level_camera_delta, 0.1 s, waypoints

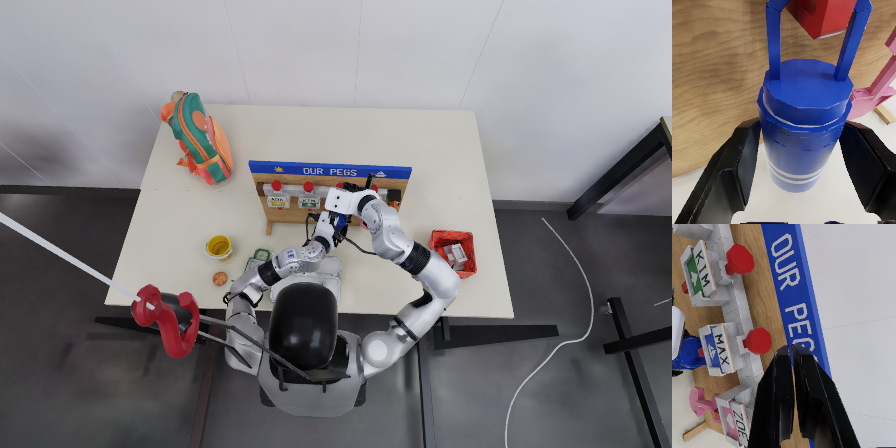R 31 748 488, -42 47 78, 24 -77 59, 0. L 12 955 493, 41 43 80, 89 -1 -45, 50. Camera 1069, 1 89 46, 100 -1 0

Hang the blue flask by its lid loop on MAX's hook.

R501501500500500500500 L500500500499500501515
